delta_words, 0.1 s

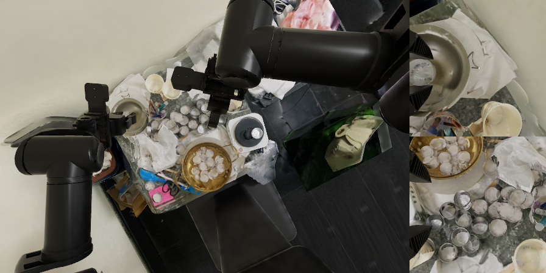R 23 619 71, -11 95 -30, 19 32 93, 57. L -288 685 76, 2 95 32, 100 0 -7, 36. Camera 762, -1 100 0, 100 1 0

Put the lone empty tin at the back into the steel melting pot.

R right 9 down 9 near 4 tipaway 9 ccw 12 tipright 4 open 1 L left 2 down 37 away 2 tipaway 0 close 10
